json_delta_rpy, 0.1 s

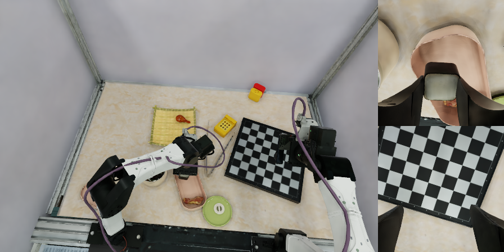R 286 -308 204, 64 1 -77, 1 -100 -1, 86. L 242 70 73, 30 8 -95, 4 -100 -7, 40. Camera -81 45 943, 53 2 -85, 8 -100 2

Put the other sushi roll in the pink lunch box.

{"left": {"position": {"x": 0.6, "y": -0.4, "z": -9.2}, "rotation": {"roll": -0.2, "pitch": -0.1, "yaw": -0.2}, "grip": 0.00}}
